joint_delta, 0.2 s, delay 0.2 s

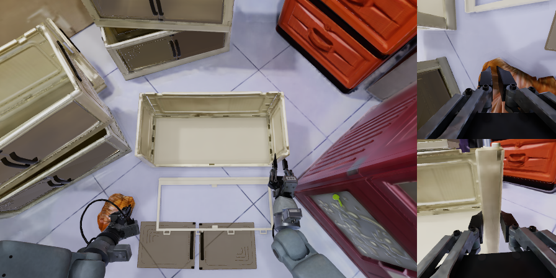R joints -53 49 -30 73 47 31 28, 527 -263 150, 96 5 -26, 6 -100 0, 25. L joints 6 -44 113 -99 -47 24 -51, 305 260 60, 58 -3 -81, -80 -16 -57, 9. Camera 323 -36 1016, 27 3 -96, 9 -100 0

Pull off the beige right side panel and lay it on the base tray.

R500500500500500500500476 L500500500500499499499566
